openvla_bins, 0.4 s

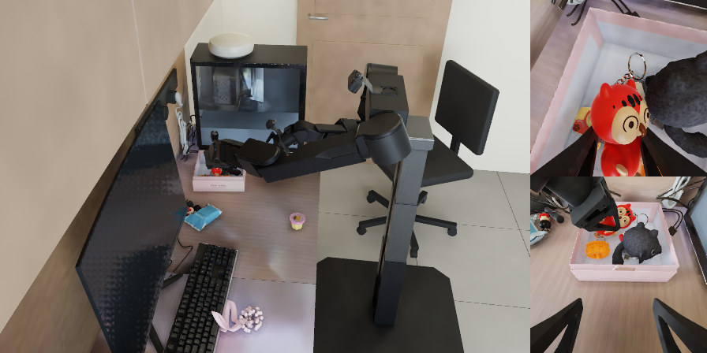R -1 -94 2070, -82 48 32, 0 -56 83, 70. L -199 -40 2092, -26 38 89, 94 -9 32, 39. Camera 1217, 0 -83 -56

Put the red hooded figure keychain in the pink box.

128 128 128 128 128 128 181 128 128 128 127 129 129 144
